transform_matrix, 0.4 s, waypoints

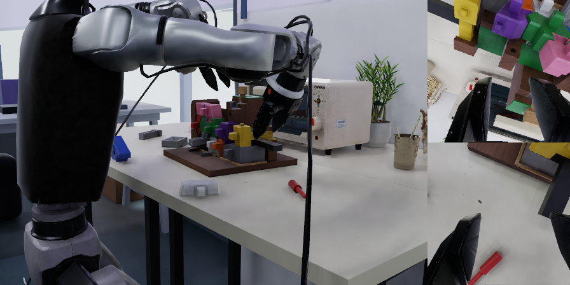R 325 -100 100, -6 48 -87, 95 29 9, 60. L 338 73 180, 44 -14 -89, -18 95 -24, 33. Camera -232 -733 236, 55 81 -19, 83 -56 0
right matrix: -0.300 0.952 -0.062 0.325 0.827 0.292 0.480 -0.100 0.475 0.093 -0.875 0.100; gripper: 0.060
left matrix: -0.883 -0.176 0.435 0.338 -0.261 0.955 -0.143 0.073 -0.390 -0.240 -0.889 0.180; gripper: 0.033

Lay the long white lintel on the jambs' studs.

right matrix: -0.655 0.700 -0.286 0.225 0.616 0.713 0.335 -0.113 0.438 0.044 -0.898 0.074; gripper: 0.061
left matrix: -0.828 -0.372 0.420 0.341 -0.482 0.855 -0.192 0.230 -0.288 -0.362 -0.887 0.173
